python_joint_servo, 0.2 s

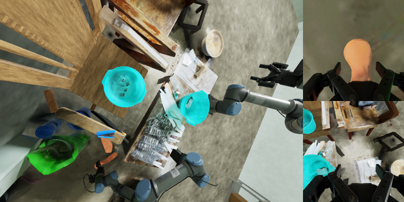R joints -83 -44 -117 -86 79 17, 274 -462 863, 38 -16 -91, -24 -97 7, 88. L joints -42 -186 -49 -34 90 -2, 593 769 12, 0 0 -100, 76 -65 0, 88. Camera 928 -11 1202, -42 -7 -91, -80 -44 40
right.servo_j([-1.453, -0.768, -2.050, -1.510, 1.371, 0.292])
right.gripper.move(0.088)
left.servo_j([-0.730, -3.249, -0.862, -0.598, 1.573, -0.034])
left.gripper.move(0.088)

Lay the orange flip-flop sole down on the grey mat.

left.servo_j([-0.729, -3.247, -0.865, -0.596, 1.573, -0.033])
left.gripper.move(0.048)
